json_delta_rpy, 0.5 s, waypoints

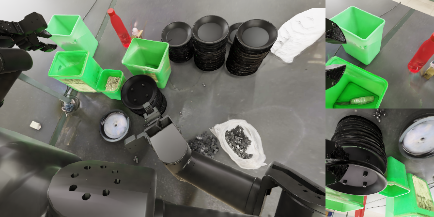R 290 -74 201, 51 60 -62, 41 47 78, 5. L 436 417 338, 53 23 -82, -64 -53 -56, 38. Camera 108 -324 857, 27 26 -93, 30 -94 -18

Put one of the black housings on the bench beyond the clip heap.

{"right": {"position": {"x": -4.8, "y": -85.1, "z": -2.8}, "rotation": {"roll": 4.0, "pitch": -1.6, "yaw": -15.2}, "grip": 0.00}, "left": {"position": {"x": -0.1, "y": 0.1, "z": -0.1}, "rotation": {"roll": 0.0, "pitch": 0.1, "yaw": 0.0}, "grip": 0.37}}
